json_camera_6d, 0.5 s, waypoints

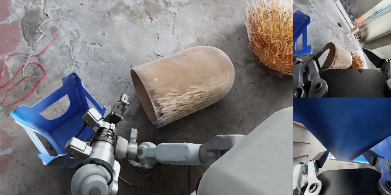R -282 180 990, -98 -17 -12, -16 25 96, 95. L -93 0 792, 13 -70 70, 57 -52 -63, 101. Camera 1201, 0 -45 -90
{"right": {"position": [-0.282, 0.180, 0.990], "rotation": [0.135, -0.954, 0.269, -0.160, 0.247, 0.956], "gripper": 0.095}, "left": {"position": [-0.093, 0.000, 0.792], "rotation": [-0.809, -0.484, -0.334, 0.573, -0.521, -0.633], "gripper": 0.101}}

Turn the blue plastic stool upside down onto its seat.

{"right": {"position": [-0.280, 0.179, 0.989], "rotation": [0.137, -0.954, 0.268, -0.166, 0.245, 0.955], "gripper": 0.095}, "left": {"position": [-0.093, 0.000, 0.792], "rotation": [-0.810, -0.482, -0.334, 0.571, -0.521, -0.634], "gripper": 0.097}}
